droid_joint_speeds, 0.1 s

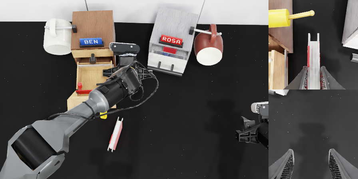R joints -19 49 -41 19 50 -32, 236 -322 187, 65 7 -76, 11 -99 0, 44. L joints -45 122 -102 33 50 -58, 440 -2 84, 58 -2 -82, -4 -100 0, 16. Camera 22 -14 884, 40 -1 -92, -2 -100 0

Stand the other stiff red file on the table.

[0.00, 0.00, 0.00, 0.00, 0.00, 0.00, 0.56, 0.01, 0.05, 0.00, 0.02, -0.05, -0.03, 1.00]
